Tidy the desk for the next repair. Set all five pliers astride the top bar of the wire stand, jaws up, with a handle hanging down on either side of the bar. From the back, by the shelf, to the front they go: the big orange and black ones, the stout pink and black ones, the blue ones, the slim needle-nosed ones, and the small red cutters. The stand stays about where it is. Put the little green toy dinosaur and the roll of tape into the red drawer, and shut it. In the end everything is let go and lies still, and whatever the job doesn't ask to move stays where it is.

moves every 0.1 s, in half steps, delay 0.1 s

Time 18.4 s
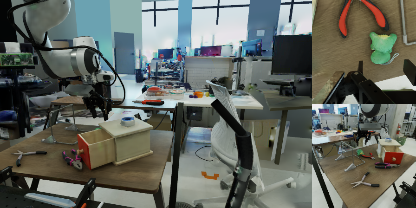C514 R434577474509598516413500549071e419455360

R504510525502492497500
R501502518502492497500
R501498516502494497500
R499496514501494498500
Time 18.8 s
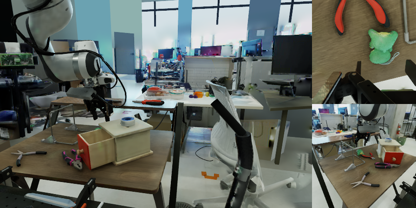C514 R435578476509598516413500549070e419458362

R498496513501494498500
R499498512501494498500
R499498509
R498500506
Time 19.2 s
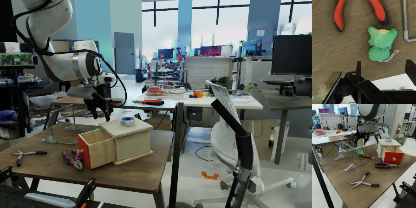C514 R435578477510598517412501547070e419458362

hold
hold
hold
hold
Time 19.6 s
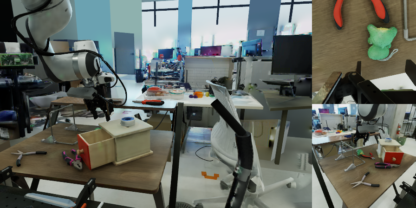C514 R435578478510598517411501546070e418459362

hold
hold
hold
R498504496
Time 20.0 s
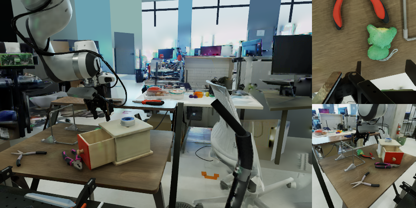C514 R435578478510598517411501546070e418459363

R498510496
R497524493
R497534493
R497548493
R498556496
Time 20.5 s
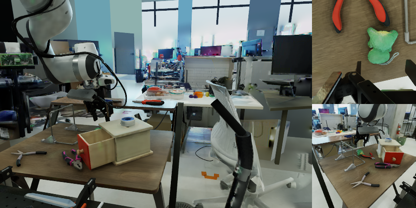C514 R434582477509598516411501546070e418461363

R498558496
R498558499
R500548503
R501538506
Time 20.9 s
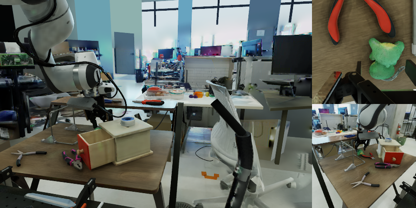C514 R434591475509598516411501546070e418464365

R501524508
R501514508
R500506507
R500502507
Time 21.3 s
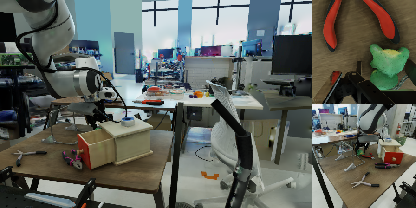C514 R434594476509598516411501546070e418467366

R501500506501502498460
R499500504501502498460
R500500503501502498460
R500502503501502498460
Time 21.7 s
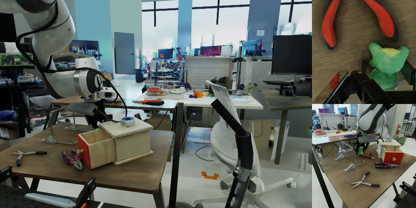C514 R434594476509598517411501545048e418467366

R503502500500502500460
R502504497500502500462
R504506495500502500464
R504506495498502499464
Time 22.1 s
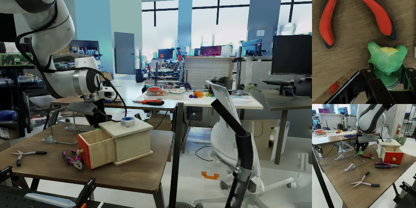C514 R434593477509598517411500546037e418467366

R504506495498500499464
R504506495
R504506495
R504506495
R504506495
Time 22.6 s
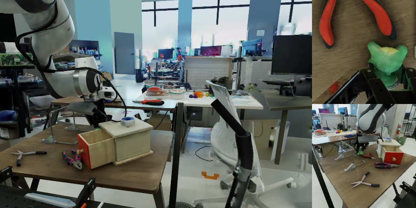C514 R434593477509598517411501546037e418467366

R502506497
R502506497
R502506497
R501506496
R501506496
R501506496
R501506496
R501506496
R501506496
R501506496
R501506496
R501506496
R501506496
R501502496
R501498496
R501486491
R501472488499502502490
R501448478499506502490
R501424468498508503490
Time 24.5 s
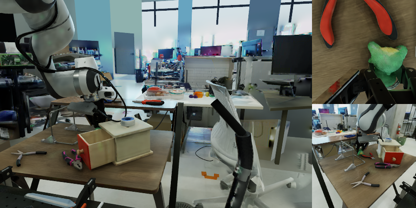C514 R434593477510598517412501547036e418466366

R499392450496510505490
R497364436495512506490
R495344408491516509490
R493334386489520512490
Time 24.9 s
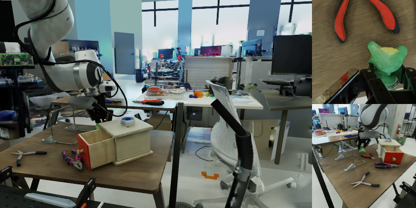C514 R437582473511598516414501551036e418457361

R493336359489524515490
R493342339489526515490
R494366320488528516490
R495388309488530516490
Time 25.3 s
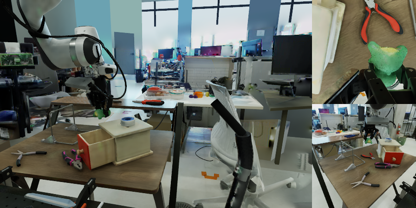C514 R441563457509599511422500562036e418440349

R496422312489530515490
R495446319489530515490
R493472336491528513490
R492490354492526511490
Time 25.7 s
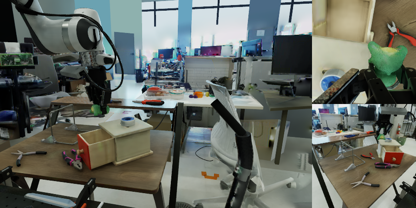C514 R445557434505600504432500574036e418428336

R491502380493522510490
R490510404496520509490
R488514435500516507490
R487514456503512507490
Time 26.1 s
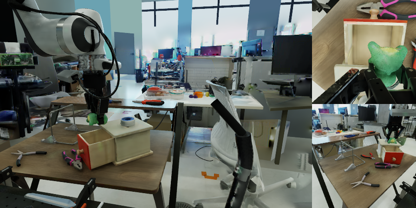C514 R447562419502600497440504580036e417424331

R485506477505508506490
R484500488506504505490
R485492497508502503490
R486488499508502503490
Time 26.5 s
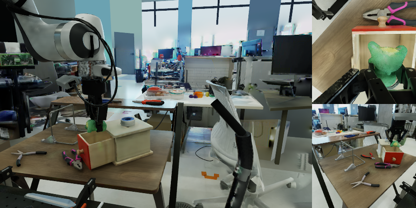C514 R446565415501600497442503581036e418424330

R486486502505502504490
R486486502505502504490
R486484502505502504490
R486484502505502504490
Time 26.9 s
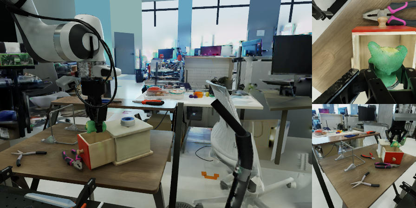C514 R446565415501600497443503582036e418424330

R489484502
R488486499
R490488497
R494492495
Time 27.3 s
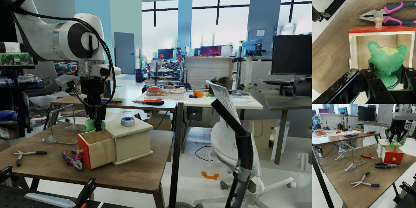C514 R445564416500600499444501583036e417424330

R498496496
hold
hold
R504502501
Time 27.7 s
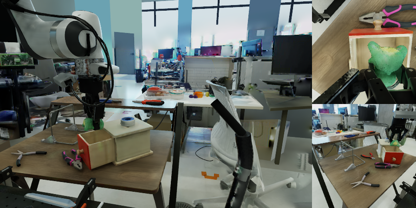C514 R444563415500600499443500582036e417423328

R503502502
hold
hold
hold
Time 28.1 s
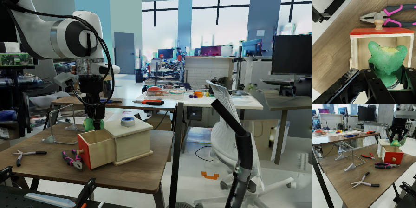C514 R445563415500600500443500582036e417423329

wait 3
R500504503
R502508504
R502514504
R504520505
R504532505
R505540506
R507550507
R507556507
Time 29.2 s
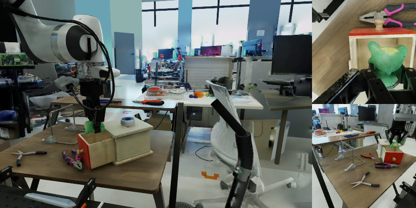C514 R445567415500600500443500582036e418425331

R509560509
R507562510
R509560511
R509556509
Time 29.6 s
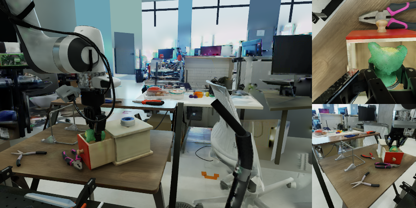C514 R445575415499600500443500582036e420428336

R509546509
R510538507
R510528507
R510520507
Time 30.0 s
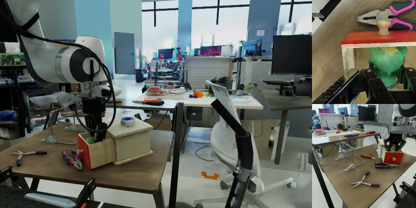C514 R445581416499600500443500582036e421431339

R508514506
R509508504
R508506503
R508506503
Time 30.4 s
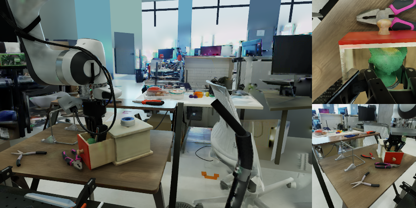C514 R445582416499600500443500583036e422432340

R508506503
R508506503
R506506502
R504504501
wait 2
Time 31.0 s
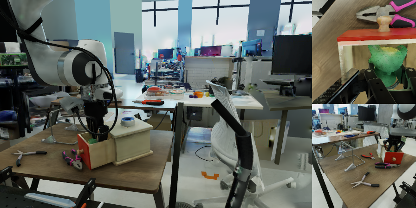C514 R446582417499600500443500582036e422432341

hold
hold
hold
hold
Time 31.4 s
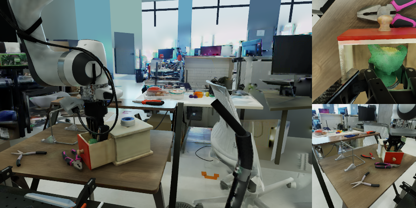C514 R446582417500600499443500582036e422432341

R498500499500500500514
R498500499500500500513
R498500499500500500513
R498500499500500500512
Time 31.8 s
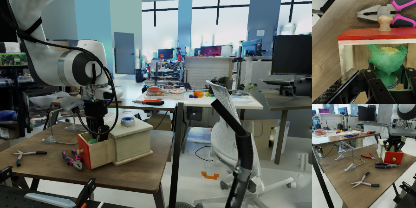C514 R446582417500600499443500582037e422432340

R498500499500500500512
R498500499500500500512
R498500499500500500512
R498500499500500500512
R498500499500500500512
R498494499500500500512
R498488499500500500512
R498474499500500500512
R498460499500500500512
R505436504500500500512
R509418504499502502508
R523402509497502500523
R534390517496500502523
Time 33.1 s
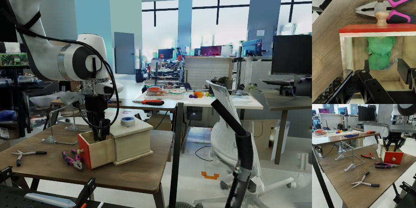C514 R448575419501600501443500582051e421430338

R552386528496500502521
R563388536498500503512
R573400543
R574414544
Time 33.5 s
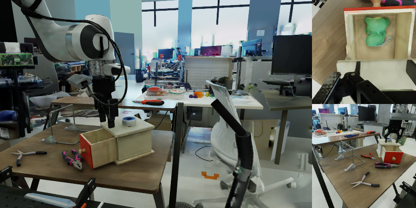C514 R457561425502600501443501582073e421427334

R569436545496498505500
R562454547497498508500
R550476544497498508500
R541490539497498508500
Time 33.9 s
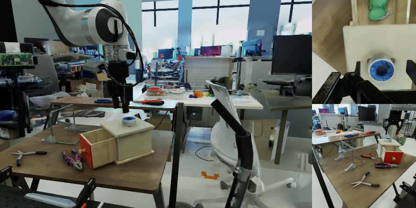C514 R467552430504600501443501582073e423428334

R525500530497498508500
R514502522497500508500
R504500515497500508500
R500494510499500509500
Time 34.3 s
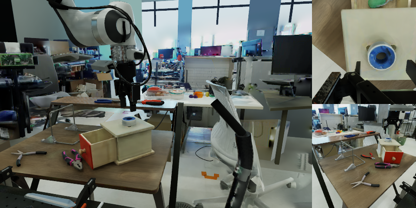C514 R471554434504600500443502582073e425431337

R498490506499500509500
R496488502499500509500
R496488502499498509500
R494488501499498509500
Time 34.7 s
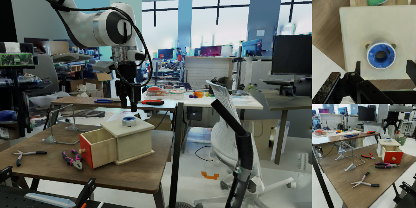C514 R471554434503600500443501582073e425431338

R496490502498498506500
R498494503
R496498502
R496502502
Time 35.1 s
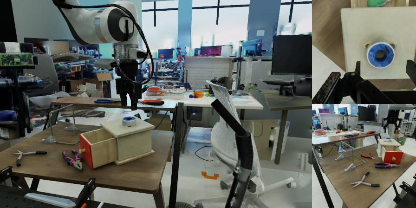C514 R471552434501600499443501582073e426431338

R497502500
hold
hold
hold
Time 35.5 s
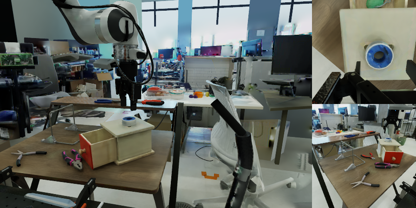C514 R471553434500600499443501582073e426432338

hold
R500504500
R501508498
R501518498
R501526498
R503536500
R503542502
R505546506
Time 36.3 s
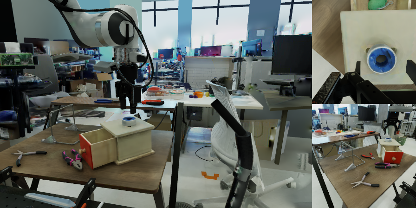C514 R471557433499600497443502582073e427433340

R507546507
R506540509506500499500
R506534509507500497500
R506524509507500497500
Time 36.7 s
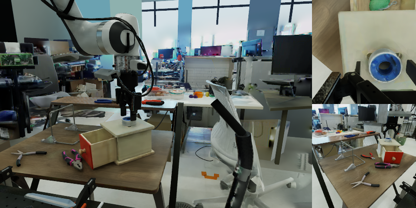C514 R471563433499600497443502582073e428435342

R505516511507500497500
R503508510507500497500
R503504510507500497500
R503502510507500497460
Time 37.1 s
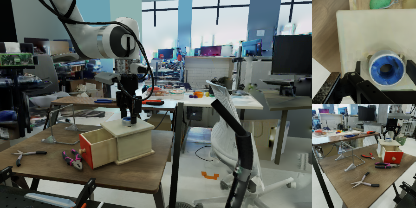C514 R471565433499600497443502582073e428436343

R503502510505500496460
R504502508505500496460
R504502505504500498460
R502504501503500500460
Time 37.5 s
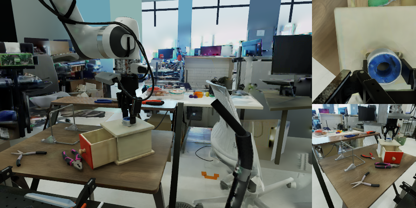C514 R471564434500600499443501582053e428436343

R498504499501500498460
R498504496500500500460
R498504496
R498504496
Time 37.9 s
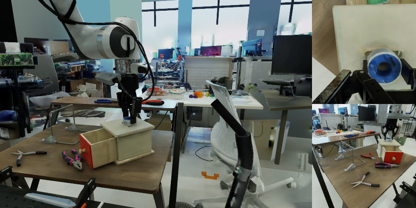C514 R472564435500600500443500582053e428436342

R498504496
R498504496
R498504496
R498504496
R498504496
R498504496
R498504496
R498504496
R498504496
R498504496
R498504496
R498504496
R498504496
R498504496
R498504496
R498500496
R498496496
R490490490
R482484484
R463478473
R445474460
R422470444
R406466432
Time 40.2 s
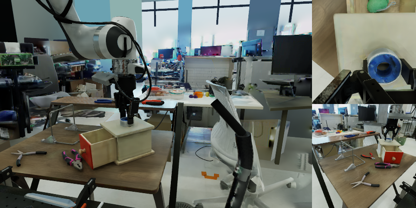C514 R467564431499600500441500581053e426433340

R398470426
R398472423
R411484428501506498490
R425494436500506497490
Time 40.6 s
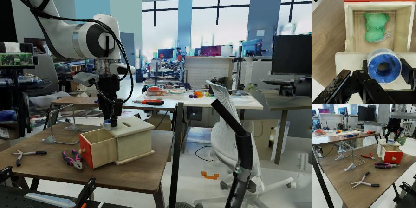C514 R452564423499600499441500581053e421428335

R448510450500506497490
R464524461
R477542471
R483558475
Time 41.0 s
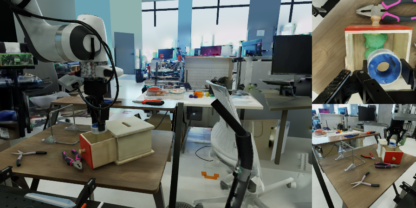C514 R446567417499600500442499581053e419425332

R493558490
R499554502
R501542508
R502532511
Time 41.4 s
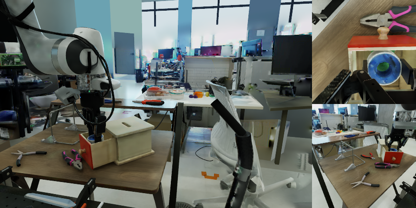C514 R444576414498600500442499581053e420428335

R503518512
R505508514
R504500515
R504496515
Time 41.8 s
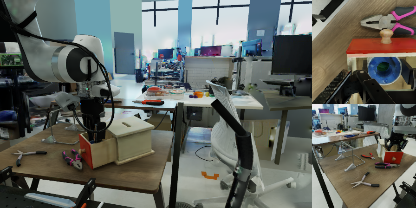C514 R444580414498600500442499581053e420429338

R505494516
R505494516
R504494515
R505496511
R504498505
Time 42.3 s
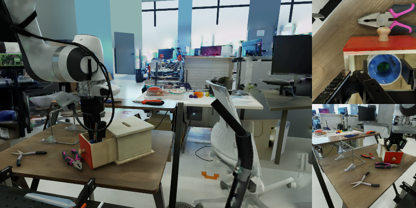C514 R444579416499600501443499582053e420430338

R506500499
R504500495
R502500494
R499498494
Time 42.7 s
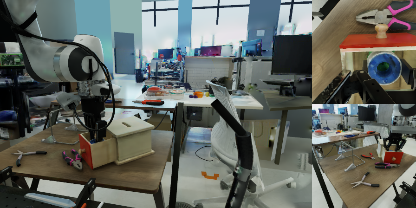C514 R445579416500600500443500582053e420430339

hold
hold
hold
hold
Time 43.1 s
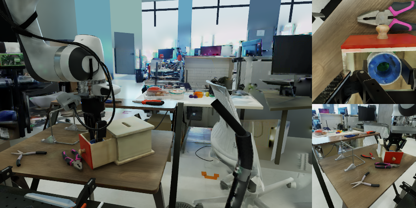C514 R445579416500600499443501582053e420430339

hold
R501498498500500500514
R501498498500500500509
R500498500500500500509
hold
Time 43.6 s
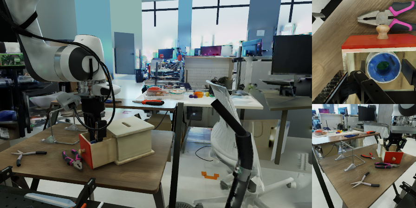C514 R445579416500600499443501582063e420430339

hold
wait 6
R500492500
R501486498
R498470496
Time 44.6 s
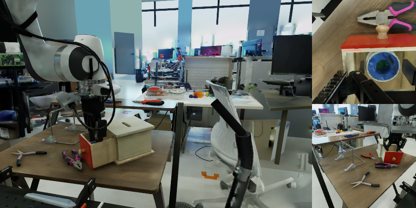C514 R445579416500600499443501582062e420430338

R496456495503500500500
R485442489505500496500
R477434481505500494500
R460436463507500490484
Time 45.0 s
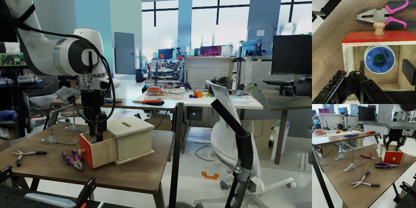C514 R444572417501600501443500582062e418427334

R448438452509500487484
R441458445511500485487
R438476443515500483500
R443506449518500486500
